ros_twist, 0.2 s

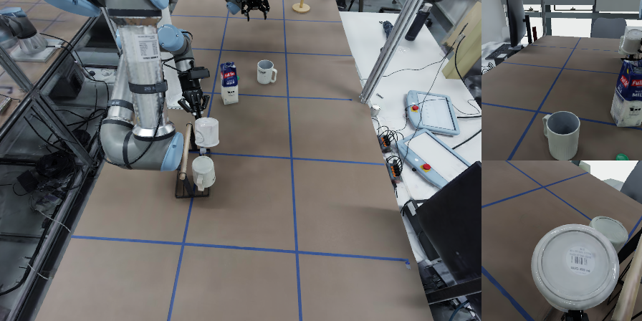R 209 -369 181, 26 -68 -68, -76 -58 28, 10. L 419 316 231, 21 -86 -47, -97 -24 0, 88. Camera 413 -1071 916, -3 57 -82, 100 6 0

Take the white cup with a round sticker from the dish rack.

right_twist: {linear: {x: 0.056, y: 0.005, z: 0.140}, angular: {x: 0.00, y: 0.00, z: 0.00}}
right_gripper: {position: 0.000}
left_twist: {linear: {x: 0.000, y: 0.000, z: 0.000}, angular: {x: 0.00, y: 0.00, z: 0.00}}
left_gripper: {position: 0.087}
